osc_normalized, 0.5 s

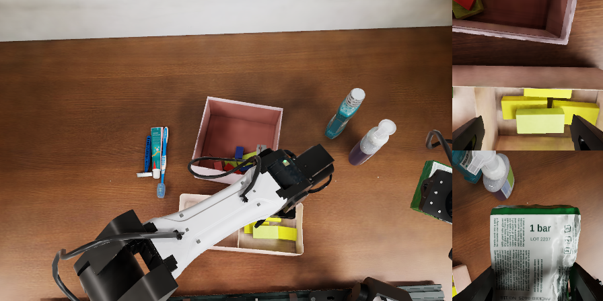R 184 -332 275, 42 -19 -89, -42 -91 0, 49. L 214 -60 100, 9 2 -100, -11 -99 -3, 63. Camera 65 22 794, 37 -1 -93, -4 -100 -1

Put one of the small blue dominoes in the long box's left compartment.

[0.000, 0.000, 0.000, 0.000, 0.000, 0.000, 0.25, 0.407, 0.177, 0.298, -0.060, -0.408, -0.060, 0.03]
